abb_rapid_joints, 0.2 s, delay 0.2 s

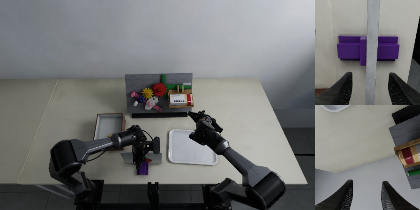R joints 44 72 -49 -46 51 -90, 307 -239 230, 69 -21 -70, 44 88 17, 37. L joints -61 93 -60 -1 63 31, 148 61 124, 0 0 -100, -100 -3 0, 47. Camera -168 -41 1030, 56 3 -83, 4 -100 -1
T_ROB_R: MoveAbsJ [43.6,72.1,-48.5,-46.0,51.4,-90.1], vmax, fine, tool0;
T_ROB_R: g_MoveTo 37.3;
T_ROB_L: MoveAbsJ [-60.7,92.8,-60.1,-0.9,62.8,31.3], vmax, fine, tool0;
T_ROB_L: g_MoveTo 46.5;

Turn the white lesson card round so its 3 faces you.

T_ROB_R: g_MoveTo 37.9;
T_ROB_L: MoveAbsJ [-60.9,94.1,-59.3,-0.5,60.1,31.0], vmax, fine, tool0;
T_ROB_L: g_MoveTo 46.6;
